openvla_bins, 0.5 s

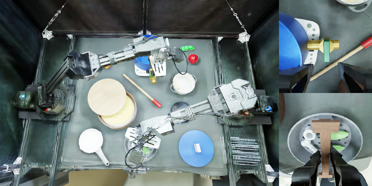R 11 235 837, -7 52 85, 94 33 -12, 16. L 64 -112 849, -3 30 95, 16 94 -29, 39. Camera 924, 0 -29 -96

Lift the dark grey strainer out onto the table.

128 128 128 128 128 128 0 130 132 139 128 129 128 163
